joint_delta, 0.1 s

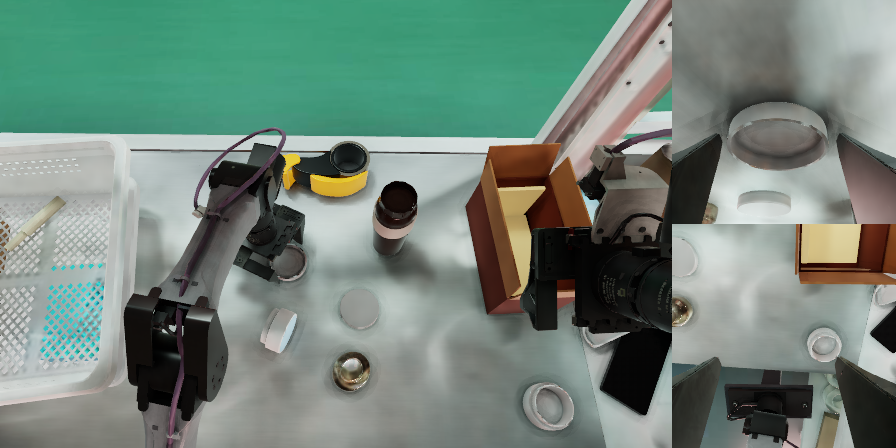R joints -11 84 111 -88 -6 -9, 270 -270 309, 49 2 -87, 0 -100 -2, 87. L joints -14 144 128 -75 0 -75, 449 78 16, -1 0 -100, 87 -49 -1, 87. Camera 149 0 786, 43 -3 -90, -6 -100 0

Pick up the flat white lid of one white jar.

L500500499500500500496
